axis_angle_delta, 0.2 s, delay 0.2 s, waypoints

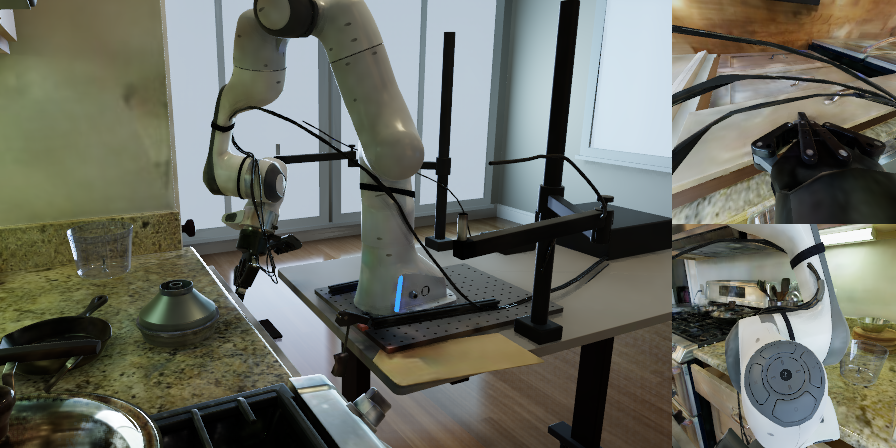R 273 -210 -73, 38 36 -85, -7 93 36, 0. Camera 538 982 416, -38 -89 -25, -92 39 0

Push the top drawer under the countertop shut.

position: 5.0 0.2 -1.0; rotation: -0.49 -0.87 0.11 10.6; gripper: 0.0
